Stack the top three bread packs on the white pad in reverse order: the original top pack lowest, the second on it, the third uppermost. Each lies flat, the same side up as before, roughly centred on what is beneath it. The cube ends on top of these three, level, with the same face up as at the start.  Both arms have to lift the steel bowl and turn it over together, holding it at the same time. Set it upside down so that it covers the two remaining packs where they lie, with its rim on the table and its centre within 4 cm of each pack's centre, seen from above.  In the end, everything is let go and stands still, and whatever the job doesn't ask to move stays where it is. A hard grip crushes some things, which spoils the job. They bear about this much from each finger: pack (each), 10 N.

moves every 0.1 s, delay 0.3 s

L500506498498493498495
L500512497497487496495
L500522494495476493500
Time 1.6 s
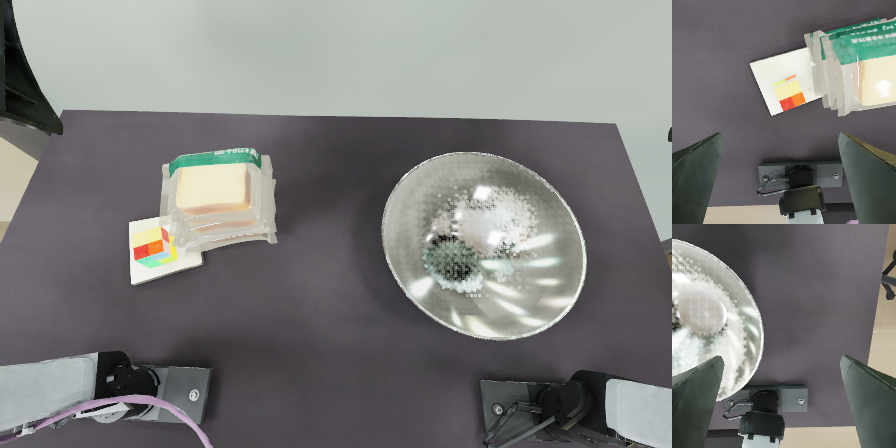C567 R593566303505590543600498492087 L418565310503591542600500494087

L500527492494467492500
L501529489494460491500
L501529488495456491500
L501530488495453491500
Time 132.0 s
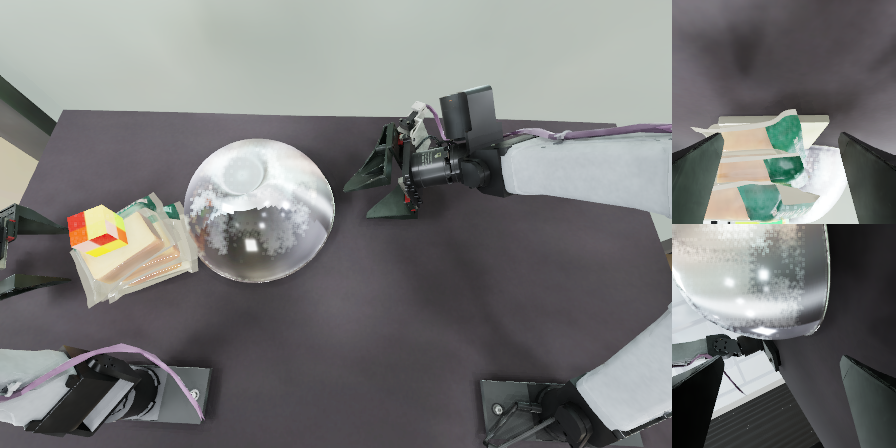C567 R507621314412547508546588488087 L381630291531595508472501596087

hold
hold
hold
hold
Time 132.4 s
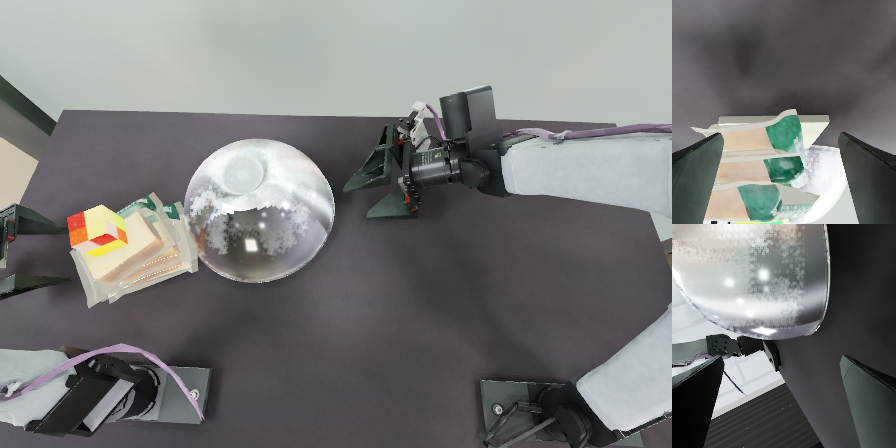C567 R507621314412547508546588488087 L381630291531595508472501596087

hold
hold
hold
hold
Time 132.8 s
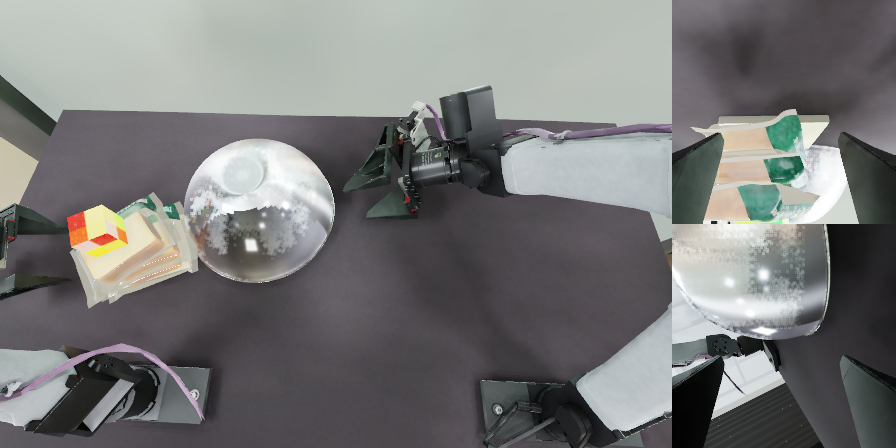C567 R507621314412547508546588488087 L381630291531595508472501596087

done
